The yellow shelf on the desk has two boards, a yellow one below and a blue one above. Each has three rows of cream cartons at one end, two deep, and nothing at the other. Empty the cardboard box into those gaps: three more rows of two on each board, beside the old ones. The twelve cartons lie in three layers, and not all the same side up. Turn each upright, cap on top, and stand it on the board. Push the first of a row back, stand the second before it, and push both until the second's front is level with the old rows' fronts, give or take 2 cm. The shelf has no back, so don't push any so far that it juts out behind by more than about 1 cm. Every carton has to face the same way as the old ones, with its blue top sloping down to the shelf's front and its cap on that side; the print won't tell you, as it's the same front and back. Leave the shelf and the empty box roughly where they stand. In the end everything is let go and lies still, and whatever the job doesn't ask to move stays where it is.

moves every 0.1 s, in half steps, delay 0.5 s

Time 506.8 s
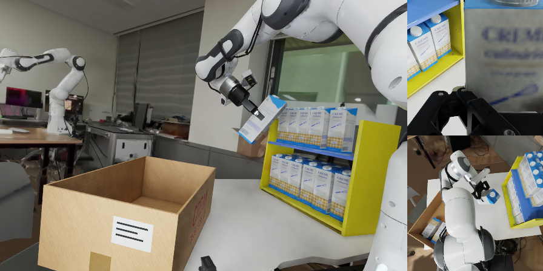C504 R563493464574558466461495408068e554429382

R581448520503462473490
R586448520505460472490
R589448523505458469490
R578446523506462474490
R581448523506462474490
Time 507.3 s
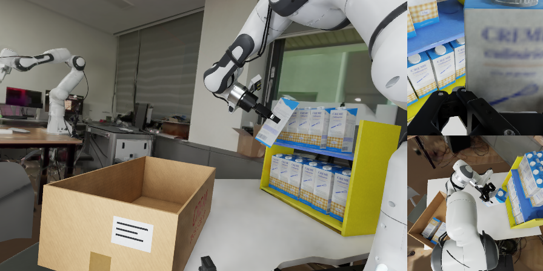C504 R578493468586546479478495403068e556423378

R586448526508458472490
R572448525510462475490
R575448525513462475490
R571450524514464477490
R565448526514464477490
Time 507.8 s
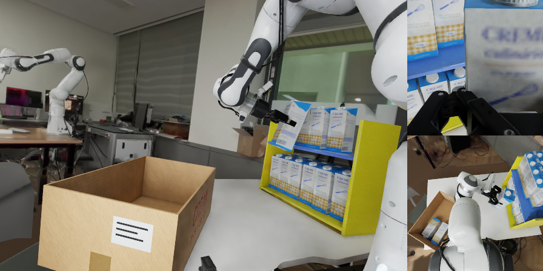C504 R593494471595532496497495400068e560417373

R547448520514472483490
R537446521514476485490
R527444522514476488490
R524444524514478488490
R524444524515480490490
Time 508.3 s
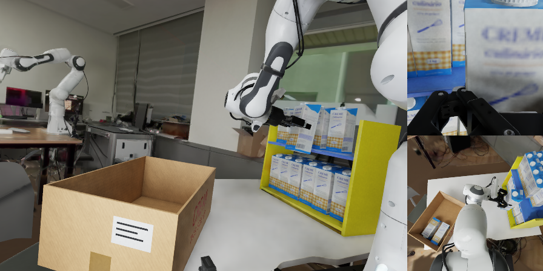C504 R608494474597518515516494402068e563412369

R521444521513482491490
R518444524513482491490
R517444522512482492490
R515444524513482494490
R513444521513484494490
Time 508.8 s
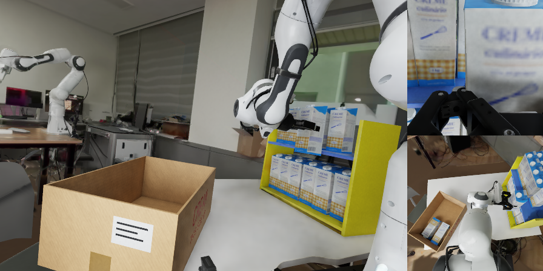C504 R615495476596511526526494404068e566411368

R507442520513488494490
R503442519512490495490
R497442518511490498490
R496442520511490498490
R496442520511490498490
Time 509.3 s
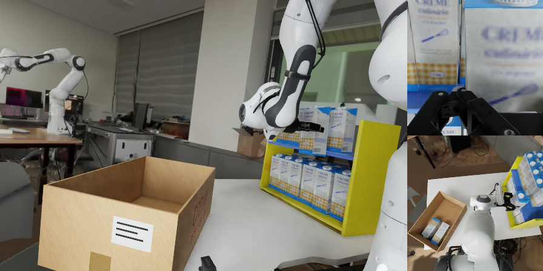C504 R620495477595507532532494405068e567410367

R497442518512490495490
R499448514510492496490
R499464508507496499490
R500484503
hold
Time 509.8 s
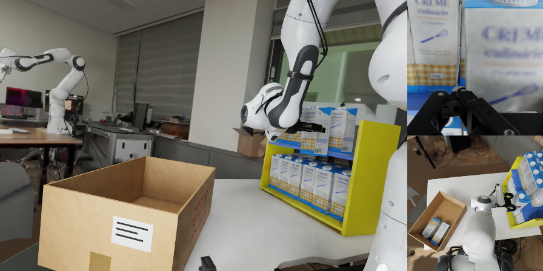C504 R620495477594506533533495406068e567409367

R498508501
R497508503
R498506504
R497502505
R497502505
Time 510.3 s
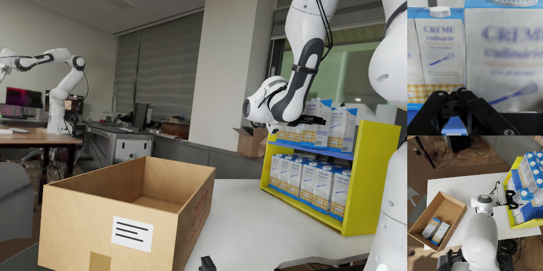C504 R620487479593503536537499407068e569407364

R498502507
R516500515
R534500524
R560498536500500497490
R579498545
R585500546502502496490
R579502543
R565508539
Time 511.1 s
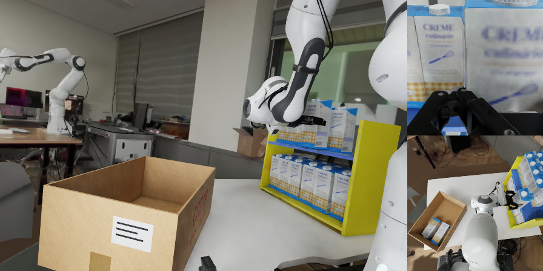C504 R621488479593503537537499407068e569407364

R554514535
R535514528
R522520523
R513526518
R507522515
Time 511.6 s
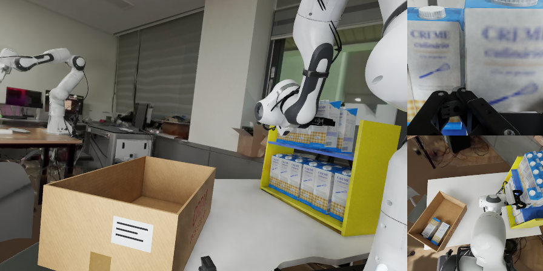C504 R634487484593502537537498407068e571409367

R506524513
R508524512
R506530510
R508530509
R505534506
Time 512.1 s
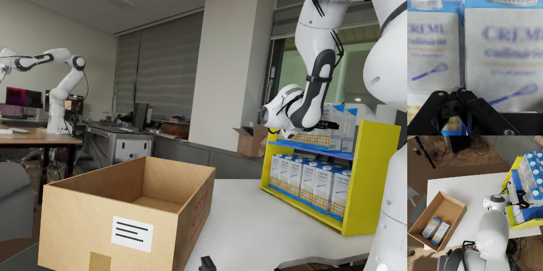C504 R639490486593501537537498407068e572411371

R504538505
R503540500498502501520
R500542494498502501520
R500542494498502501520
R500544494497502503514
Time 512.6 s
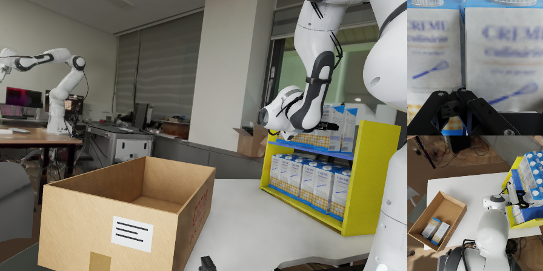C504 R639490487593500537537499407068e572412372

R499548493498502504505
R499548493
R499550493497502505500
R501550492495502504500
R501546492495502504500
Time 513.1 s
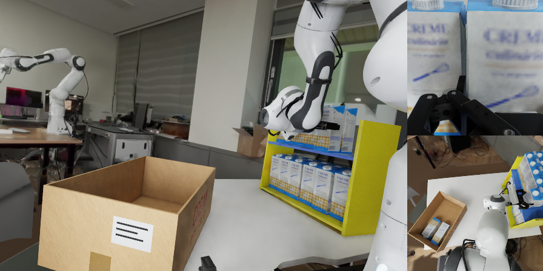C504 R639490487593499538538499407085e572412372

R499536493497502505500
R499522496
R499510496
hold
hold
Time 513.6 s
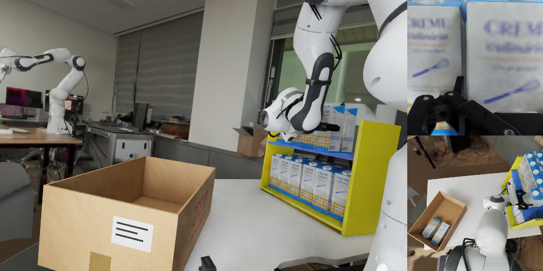C504 R639492487593499538538498407088e572413373

hold
R501496502
R503496500
hold
hold
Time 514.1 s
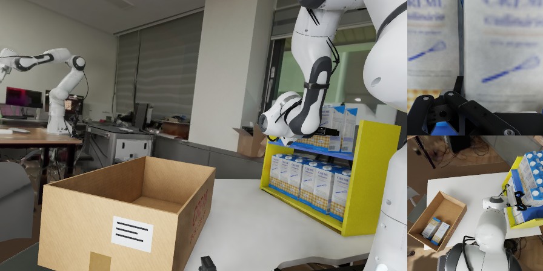C504 R639496486593500537537498407088e571414374

hold
hold
hold
hold
hold
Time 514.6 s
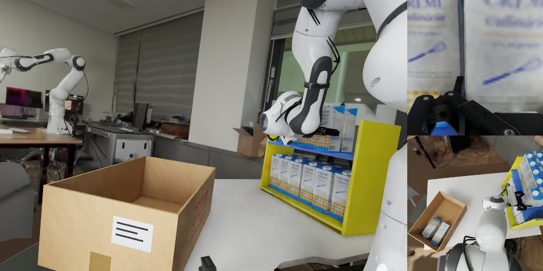C504 R639496487593501537537499407088e571414374

hold
R482508492
R464514486
R438518474
R422514465
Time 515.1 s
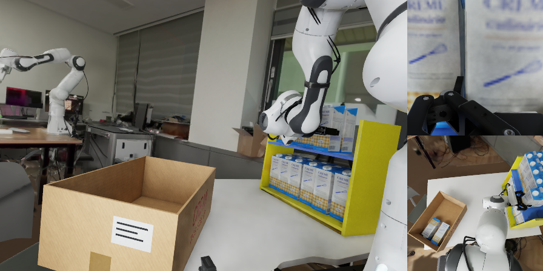C504 R639495487593502537537499407088e572414374

R434504467503502495500
R440500467501502502500
R450500469499502508500
R462500472496504517500
R470500478493502522500
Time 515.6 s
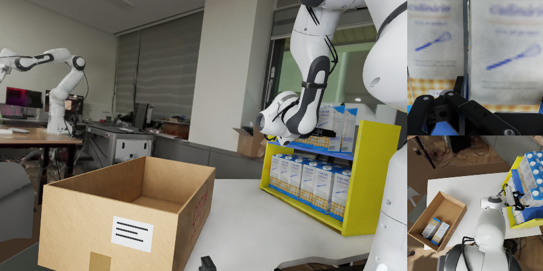C504 R634499486593504538538498407088e571414373

R481510484493502522500
R490518488496500520500
R502530493498500513460
R510540496498502507460
R520536501498502501460
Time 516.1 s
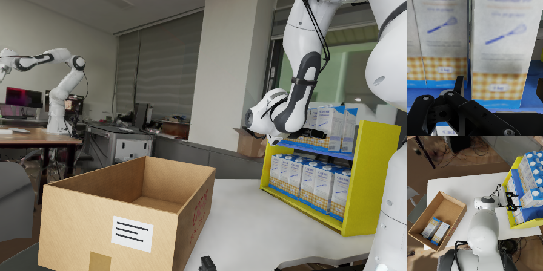C504 R623501482592511537537499407088e568412371

R525532507500502500465
R529526515502502499475
R532520522502500499485
R534514527
R537510531
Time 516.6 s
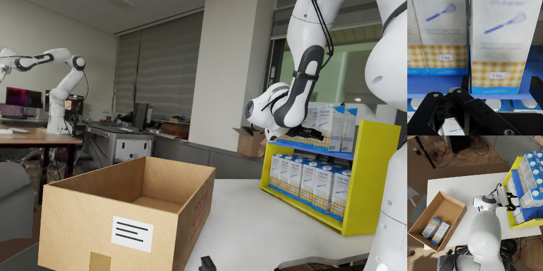C504 R622504480591521537538500407070e570410368

R539508533503498495500
R540508534503498495500
R541508536503498495500
R548508538502498493500
R559508541502500493500
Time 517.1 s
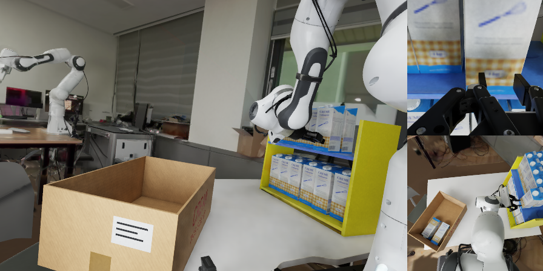C504 R626506480591523535536499407039e571410369

R566508543502500493500
R566508543502500493500
R568506542501500492500
R568506539501500492500
R559506534501500492500
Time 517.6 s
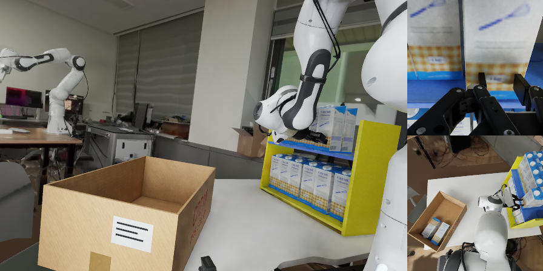C504 R630506482590524536537500407039e573411370

R554506532501500492500
R552506529501500492500
R553506531501500492500
R555506529501500492500
R556506531501500492500
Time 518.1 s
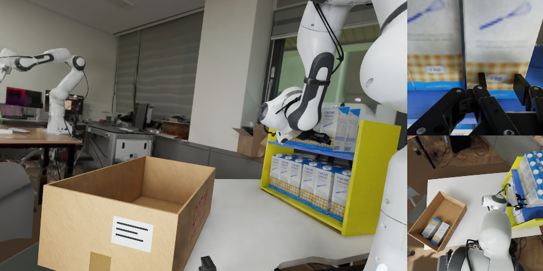C504 R635507486590524536537501407040e574412372

R552508529501500492500
R546508526501500492500
R542508524501500492500
R540508521501500492500
R540508521501500492500
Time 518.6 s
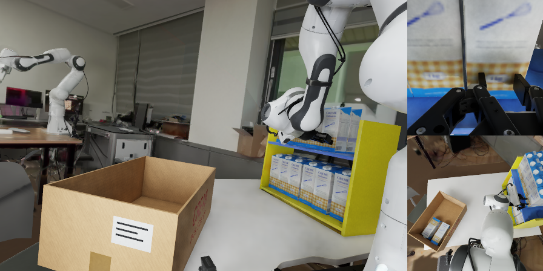C504 R638506487590524536537501407040e575413373

R537508521501500492500
R537508521501500492500
R537508521501500492500
R537508521501500492500
R519504513501500492500
R501498507501500492500
R475492495501500492500
R447484485501500492500
R439480479501500492500
R425476465500500494500
R421474455
R419472446499502496500
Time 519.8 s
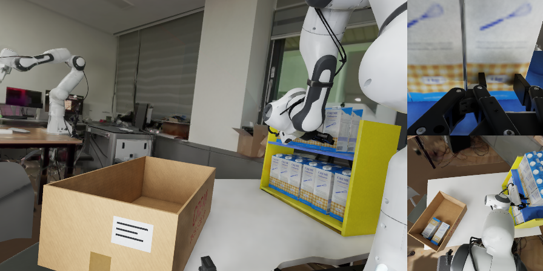C504 R639506488590524536537501407040e575413374

R440476452
R441484448496498501500
R440490443495494507500
R432494437494492511500
R444494445495492510500
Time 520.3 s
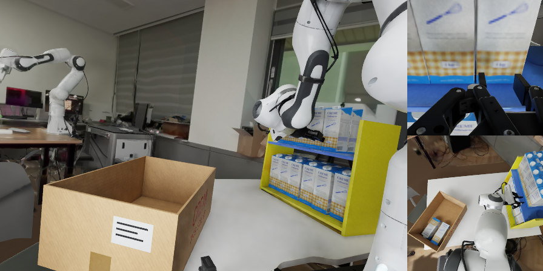C504 R627504486589524538539501408040e572411370

R440498443492490512540
R438504440490488516540
R431508435489486518540
R446504446492490515536
R443506443492488515526
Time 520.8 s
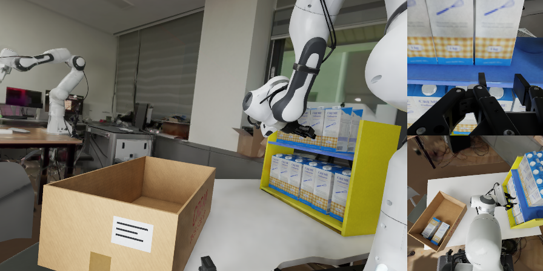C504 R613502479587528541542500409040e571406362

R439508442490488516517
R429512437487486519507
R444508448489490515500
R443508446488488513500
R440510443488488513500
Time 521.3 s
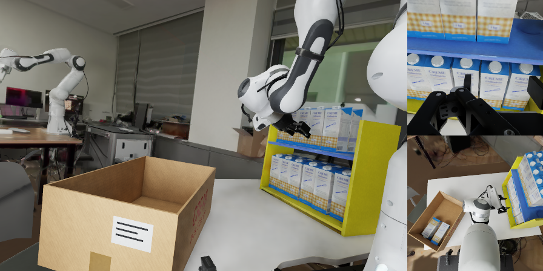C504 R601503470580539546550500413075e573401352

R431514438486486517500
R446512449491488513500
R446510446488488513500
R442514445486488515500
R432516440485486516500
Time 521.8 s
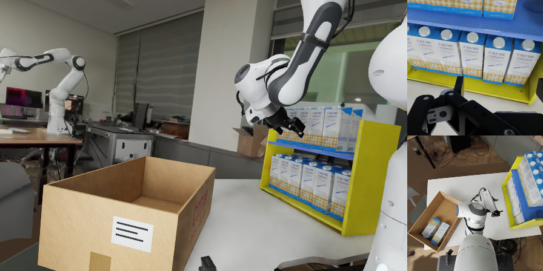C504 R589504462571551549557500418087e575397343

R447512451488490513500
R446514449488490513500
R442516445485488513500
R432520440483486514500
R447516451486490512500
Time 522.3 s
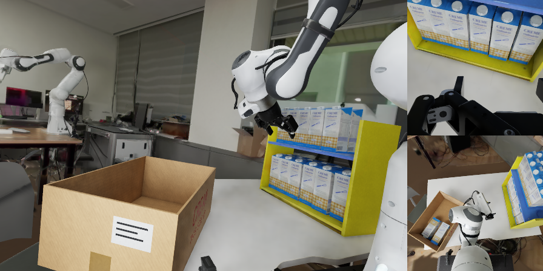C504 R576506453560561551565500424087e577395335

R446516449486490512500
R441518448485488513500
R431522441482486513500
R447518451485490510500
R446520449485490510500
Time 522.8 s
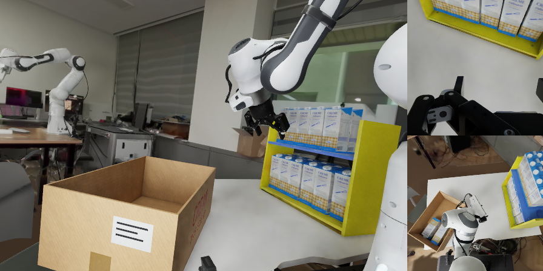C504 R563508445549571551571500430087e579394328

R441522448484488512500
R432526443479486513500
R447522451484488509500
R444522451484488509500
R441526448482488510500
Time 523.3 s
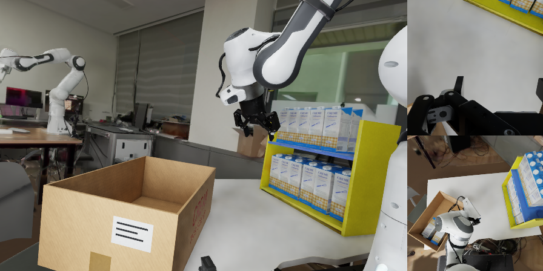C504 R551511437539578548577501436087e580394324

R432528443479486513500
R448524452482490510500
R445524452482490507500
R441528448481488509500
R431532441478486508500
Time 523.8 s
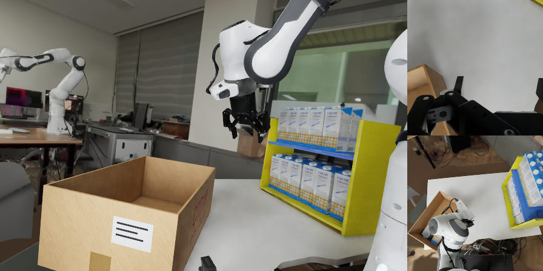C504 R539514428529585543583501444087e581394323

R445530452481490506500
R444534453481490506500
R438538453478488506500
R427544447475486508500
R441540459480490504500
